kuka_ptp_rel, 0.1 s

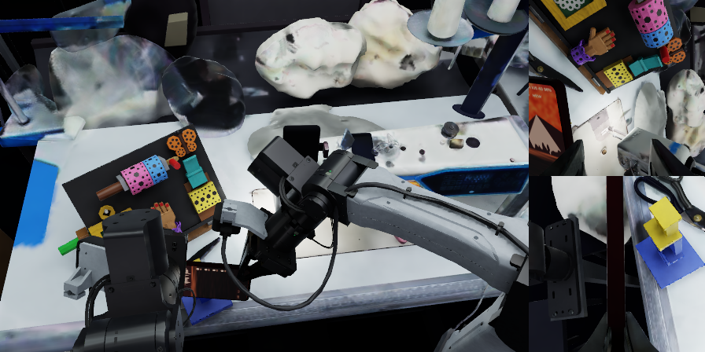R joints 45 90 76 -56 -36 -23, 177 105 184, -21 62 -76, 92 -13 -36, 9. L joints 1 38 60 -65 -1 -78, 193 216 264, 74 3 -67, 66 -20 72, 40. Camera -95 109 820, 58 -7 -81, -13 -99 0

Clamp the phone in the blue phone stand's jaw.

R: PTP_REL {A1 0.88, A2 0.06, A3 -0.97, A4 0.78, A5 1.44, A6 -3.24}
R: GRIP(0.0)
L: PTP_REL {A1 4.99, A2 2.35, A3 0.66, A4 -2.11, A5 4.84, A6 1.82}
L: GRIP(38.9)
